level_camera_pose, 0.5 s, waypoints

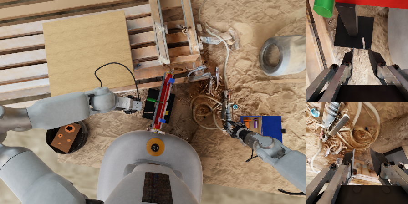R 410 1026 -37, -24 91 33, -81 1 -59, 31. L -70 980 58, 43 90 -3, -14 3 -99, 29. Camera 1233, 0 100 8, 100 0 0
R602756241476591533419501441031 L483745264543590497486503401029

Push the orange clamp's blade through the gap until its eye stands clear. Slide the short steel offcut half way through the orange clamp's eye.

R643783233493591541401500483032 L482774260539592500493503400030
